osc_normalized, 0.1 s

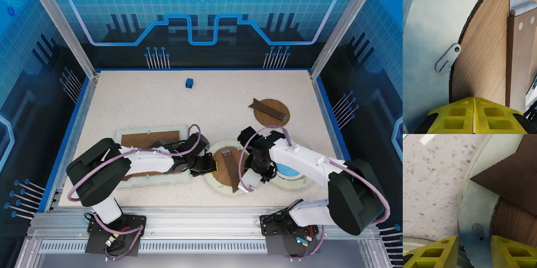R 166 -199 45, -5 -4 -100, 56 83 -7, 27. L 200 -42 31, 7 -64 -76, 5 -76 65, 0. Camera -108 4 844, 50 0 -87, 0 -100 0

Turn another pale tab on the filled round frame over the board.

[0.004, 0.004, -0.014, 0.003, -0.002, -0.005, 0.40, 0.000, 0.000, 0.000, 0.000, 0.000, 0.000, 1.00]
